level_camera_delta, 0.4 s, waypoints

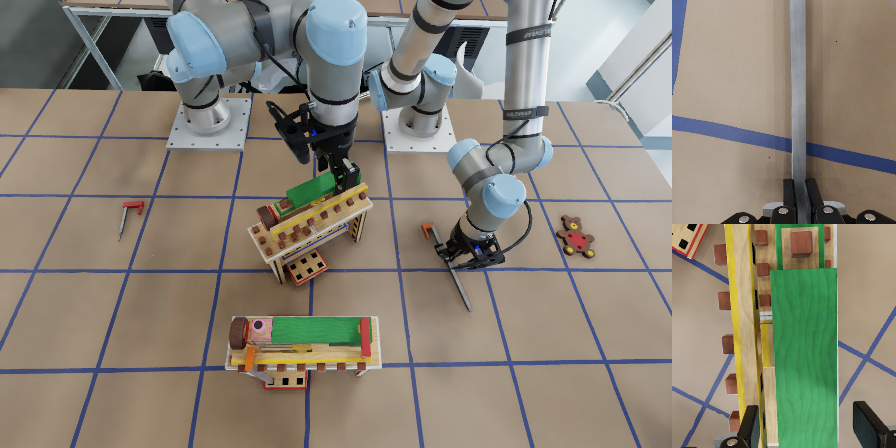R 13 521 408, 0 100 0, -53 0 85, 66. L 348 790 354, 0 100 0, -97 0 -24, 10. Camera 809, 4 87 50, 100 -4 0

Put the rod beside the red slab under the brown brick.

R510454502497498498498 L490456502500500500490
